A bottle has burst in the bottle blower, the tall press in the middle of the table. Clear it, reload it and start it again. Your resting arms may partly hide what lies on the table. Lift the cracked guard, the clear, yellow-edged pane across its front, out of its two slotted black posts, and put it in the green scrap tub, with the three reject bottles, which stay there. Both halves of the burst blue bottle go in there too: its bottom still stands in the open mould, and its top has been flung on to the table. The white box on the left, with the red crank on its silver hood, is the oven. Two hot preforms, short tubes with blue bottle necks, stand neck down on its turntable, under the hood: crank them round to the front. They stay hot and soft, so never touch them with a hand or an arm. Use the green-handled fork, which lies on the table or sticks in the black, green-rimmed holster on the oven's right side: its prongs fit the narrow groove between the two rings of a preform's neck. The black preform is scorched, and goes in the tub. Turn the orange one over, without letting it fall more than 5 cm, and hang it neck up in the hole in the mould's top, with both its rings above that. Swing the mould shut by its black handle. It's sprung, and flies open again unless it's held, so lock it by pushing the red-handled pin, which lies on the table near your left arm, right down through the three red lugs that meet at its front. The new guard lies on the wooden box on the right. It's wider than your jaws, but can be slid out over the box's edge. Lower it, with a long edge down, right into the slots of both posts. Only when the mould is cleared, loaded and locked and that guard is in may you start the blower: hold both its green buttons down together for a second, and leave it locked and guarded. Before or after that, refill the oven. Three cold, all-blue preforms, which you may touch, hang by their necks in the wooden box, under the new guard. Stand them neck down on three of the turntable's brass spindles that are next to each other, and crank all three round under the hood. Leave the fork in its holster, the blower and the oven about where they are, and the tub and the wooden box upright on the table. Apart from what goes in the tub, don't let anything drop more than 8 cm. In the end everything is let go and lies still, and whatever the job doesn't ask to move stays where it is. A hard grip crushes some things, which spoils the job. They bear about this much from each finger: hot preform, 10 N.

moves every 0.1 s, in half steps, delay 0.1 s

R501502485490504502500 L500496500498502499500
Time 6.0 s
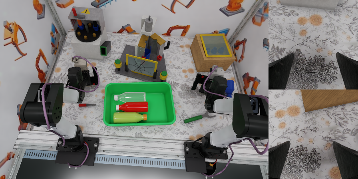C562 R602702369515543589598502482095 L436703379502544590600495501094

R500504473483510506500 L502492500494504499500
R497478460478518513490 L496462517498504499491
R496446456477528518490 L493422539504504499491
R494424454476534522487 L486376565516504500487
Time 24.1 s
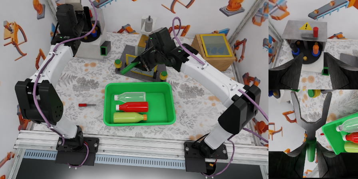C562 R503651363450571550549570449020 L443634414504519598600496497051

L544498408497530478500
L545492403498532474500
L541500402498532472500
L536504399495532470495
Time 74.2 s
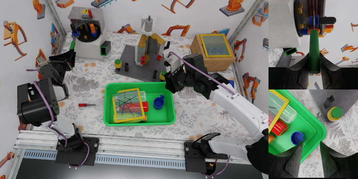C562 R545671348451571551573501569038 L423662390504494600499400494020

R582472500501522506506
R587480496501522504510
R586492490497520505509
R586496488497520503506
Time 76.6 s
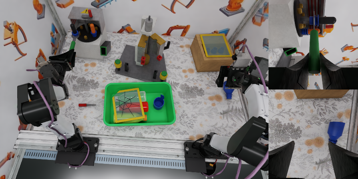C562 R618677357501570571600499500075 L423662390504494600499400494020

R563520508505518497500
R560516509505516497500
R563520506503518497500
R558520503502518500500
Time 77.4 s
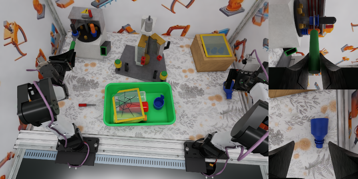C562 R633685357510572569599500486075 L423662390504494600499400494020

R530500503504510499500
R530500505504510499500
R530498505504512499500
R532498505504512499500
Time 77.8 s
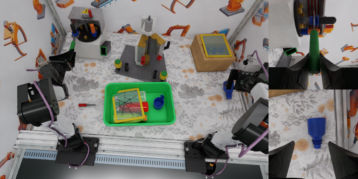C562 R635687357511572568599500484075 L423662390504494600499400494020

R530494505504512499500
R524490507506510499500
R520486508506508499500
R518484508506506499500
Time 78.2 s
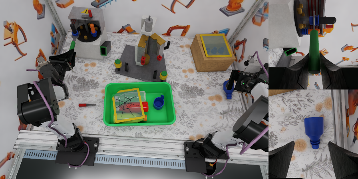C562 R636689357513573568598500482075 L423662390504494600499400494020

R518486506506506499500
R518486506506506499500
R516486507506506499500
R510486508504504499500
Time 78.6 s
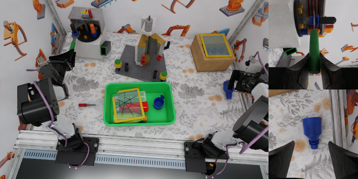C562 R638688357514572568598500479075 L423662390504494600499400494020

R506488507
R506490507
R503494503
hold
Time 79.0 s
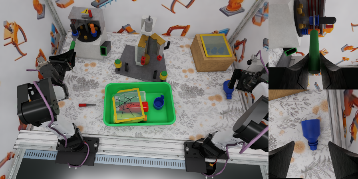C562 R639687358515571569598500479075 L423662390504494600499400494020

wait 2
R500504508504494499500
R500508518508490498500
R502528526510480498500
R500544529510472498500
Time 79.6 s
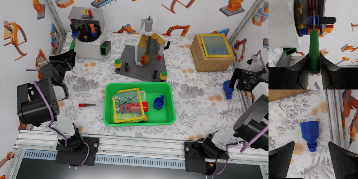C562 R640688359515570570598500479075 L423662390504494600499400494020

R498562525508470498500
R492566518503472497500
R486556511503476497500
R483552506500480500500
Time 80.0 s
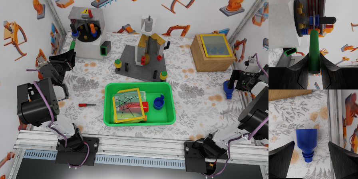C562 R642695363511569572599499486075 L423662390504494600499400494020

R482546502500486500500
R480546501499488502500
R479544497497490503500
R478544493495490503500
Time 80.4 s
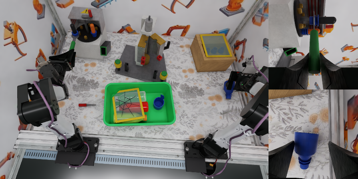C562 R643699365510568573599498489075 L423662390504494600499400494020

R477540489495492503500
R475542487493492504500
R473542488493492504500
R471544488493492506500
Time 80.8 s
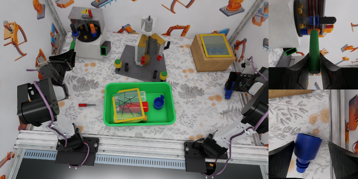C562 R644702366509568573599498489075 L423662390504494600499400494020

R470542486493492506500
R472536486493492506500
R472530486495492503500
R473526488495492503500
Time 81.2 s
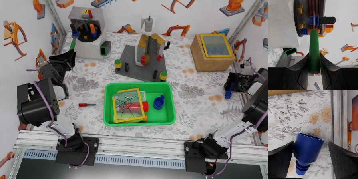C562 R643704366508569572599499490075 L423662390504494600499400494020

R472526486495492503500
R472526486495492503500
R476522487495494503500
R486512493499494502500
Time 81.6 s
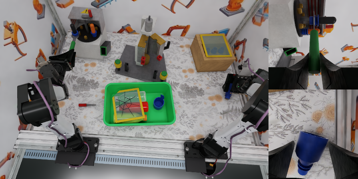C562 R641706365507570571600500491075 L423662390504494600499400494020

R493504497
R496502499
R496502501
hold
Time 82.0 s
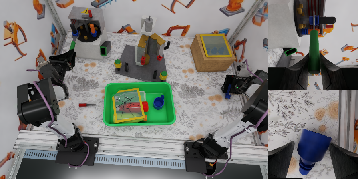C562 R640707364505571571600499493075 L423662390504494600499400494020

hold
hold
hold
hold
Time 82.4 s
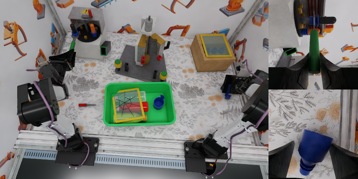C562 R640707365504570571600500494075 L423662390504494600499400494020

R497500497498502500465
R496500493497502503465
R491494486493502504478
R485486479489502507481
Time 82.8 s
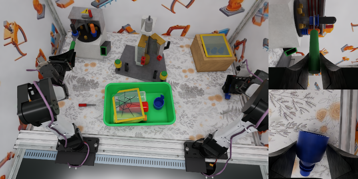C562 R640707365504570571600500494060 L423662390504494600499400494020

R469452474488500509481
R456418469486498509481
R433392468487486507490
R422370475494476501490
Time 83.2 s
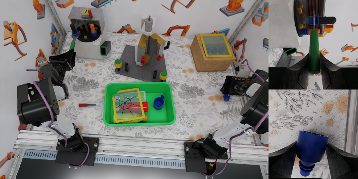C562 R635705361500574567600505495060 L423662390504494600499400494020

R415388470496470499490
R411414459494468499490
R411432453490468500490
R436448461492476500490
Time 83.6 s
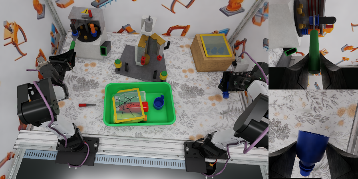C562 R623691358491575565600503509060 L423662390504494600499400494020

R436444463493474497490
R436436463494472493490
R425424462496468491490
R424416462499466488490
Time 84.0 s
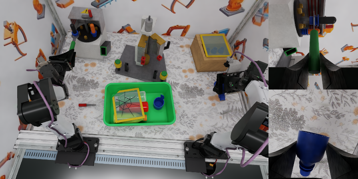C562 R613687353483579559597504523060 L423662390504494600499400494020

R425420460499466488490
R431432458495470489490
R430442457495470489490
R426448455495468487490
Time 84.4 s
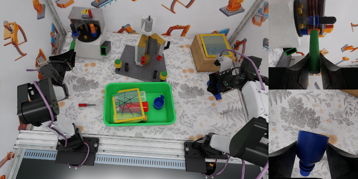C562 R600679349474579555591501541060 L423662390504494600499400494020

R437454457497472486490
R437460459499472486490
R438468461501472485490
R442472462501474485490
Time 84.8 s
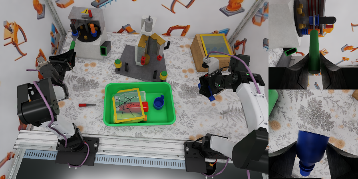C562 R587676345467581548581499558060 L423662390504494600499400494020

R440478461499474486490
R439488457497474486490
R441492456495476487490
R441494456495478489490
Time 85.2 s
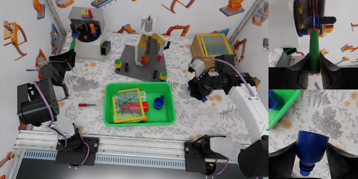C562 R571675341460582540565496576060 L423662390504494600499400494020

R441496456493480489490
R441496458493480489490
R441496458494480491490
R442498460494482491490
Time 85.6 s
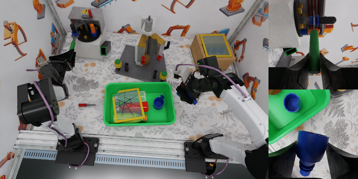C562 R560676336455584532552495585060 L423662390504494600499400494020

R439498465494482491490
R439496467494482491490
R447490475496484493490
R455482484501488494490
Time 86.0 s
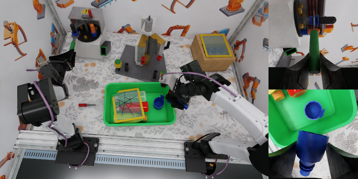C562 R548679329453587518536499593060 L423662390504494600499400494020

R463476492503492495490
R470476495503496497490
R484476502
R488476503503502497490
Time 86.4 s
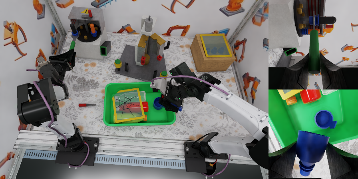C562 R541680325453588512526501596060 L423662390504494600499400494020

R487474505
R484476504505500497490
R486476501
R486476503505500497490
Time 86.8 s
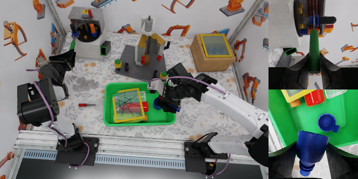C562 R538680324453588509523502597060 L423662390504494600499400494020

R487476505
R487476507506502499490
R494476508506504499490
R496474511506506499490
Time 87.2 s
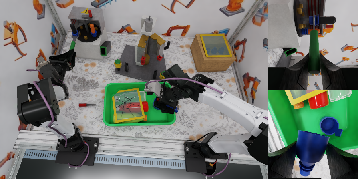C562 R536681322454588507520503598060 L423662390504494600499400494020

R499472513506506499490
R499472513506506499490
R500474510506506499490
R502476508506506499490
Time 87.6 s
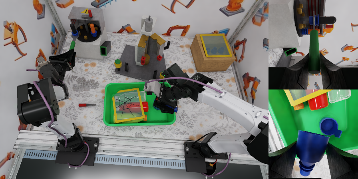C562 R535680323453588507520502598060 L423662390504494600499400494020

R505480505504506499490
R508488500
R509494496
R507496496
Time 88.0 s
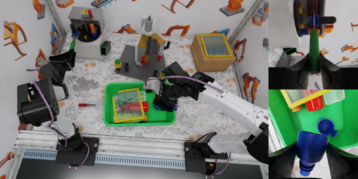C562 R535678324453588510522500598060 L423662390504494600499400494020

R505494497
R501494498
R500494500
R500494500
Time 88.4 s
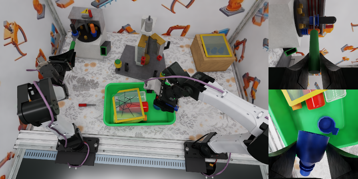C562 R536678324455589510523501597060 L423662390504494600499400494020

hold
hold
hold
hold
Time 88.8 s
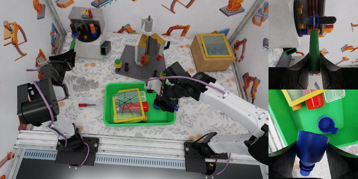C562 R536677324454588511523500597060 L423662390504494600499400494020

R485510506503498503490
R471520509508494506490
R460544503508490506490
R454568496505488505490
R466572494502490501490
R479574497500494498490
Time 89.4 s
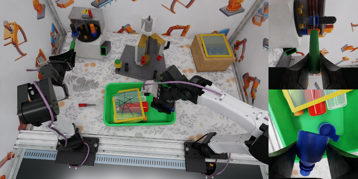C562 R531680323451586510517498598060 L423662390504494600499400494020

R488568501
R494568499499500496490
R498566499
R498558499497500497490
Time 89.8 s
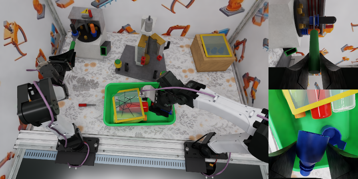C562 R530687322451587510516498599060 L423662390504494600499400494020

R500554498
R500550498497500497490
R501550498495500495490
R503550495495500495490
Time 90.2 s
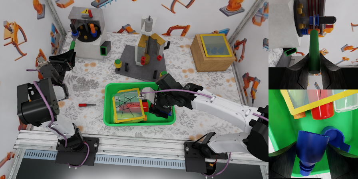C562 R530691322451587509516498599060 L423662390504494600499400494020

R504550493495500495490
R506546492495500495490
R505538495
R501534496
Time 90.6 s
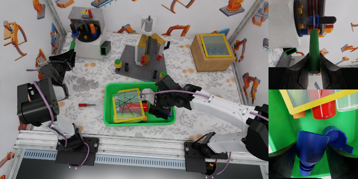C562 R531693321452587509516499599060 L423662390504494600499400494020

R503534495
R503534495
R503534495
R503528495
R501516498
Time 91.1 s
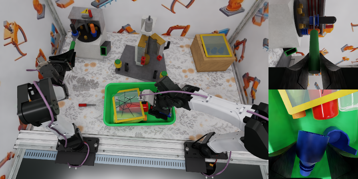C562 R531696321454588507516500599060 L423662390504494600499400494020

R498504500
hold
hold
hold
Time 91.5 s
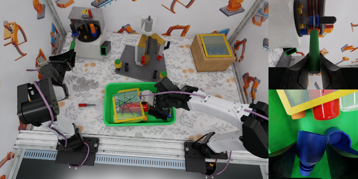C562 R531697321453588508516500599060 L423662390504494600499400494020

hold
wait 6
R505502495500500498508
R506502492497500497500
R516494488495500495514
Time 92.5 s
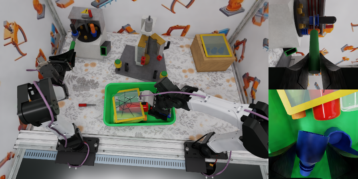C562 R531698321454588507515500599060 L423662390504494600499400494020

R523488484492502492508
R533450484491504490500
R539412489490508492500
R525372513499510502500
